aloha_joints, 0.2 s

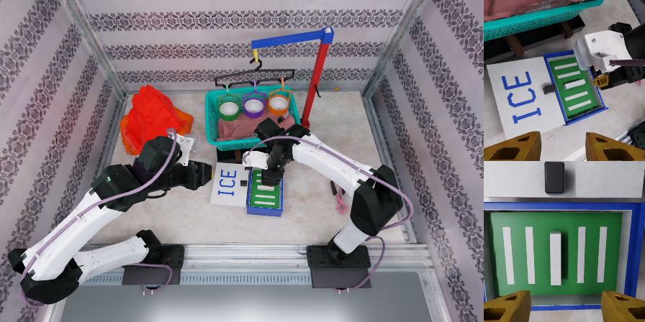R joints 40 93 77 -62 -8 -44, 241 -74 145, 6 22 -97, 99 -10 4, 41. L joints -48 53 68 -56 3 -32, 176 107 305, 49 -58 -65, -40 -81 42, 26. Camera -164 -4 945, 50 2 -87, 0 -100 -2
[-0.833, 0.918, 1.192, -0.977, 0.045, -0.550, 0.28, 0.700, 1.626, 1.337, -1.090, -0.132, -0.774, 0.45]

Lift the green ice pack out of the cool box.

[-0.833, 0.918, 1.192, -0.977, 0.045, -0.550, 0.28, 0.695, 1.618, 1.331, -1.156, -0.121, -0.791, 0.45]
